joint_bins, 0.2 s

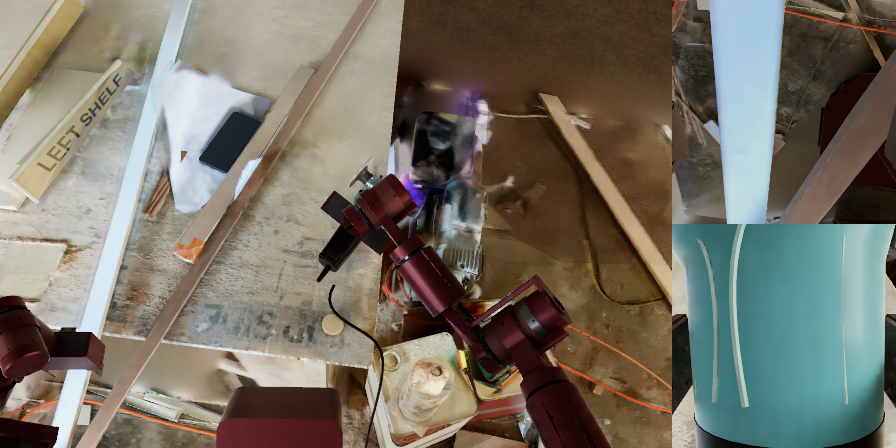R joints 3 102 44 -38 21 79 75, 640 -94 71, 46 -4 -89, -56 -79 -25, 63. L joints 18 69 -63 -112 -59 140 -57, 330 420 81, -2 1 -100, 2 -100 -1, 74. Camera 48 -46 1180, 47 0 -88, 1 -100 1

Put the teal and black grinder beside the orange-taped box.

128 127 128 126 128 129 128 79 128 128 128 128 128 128 128 255
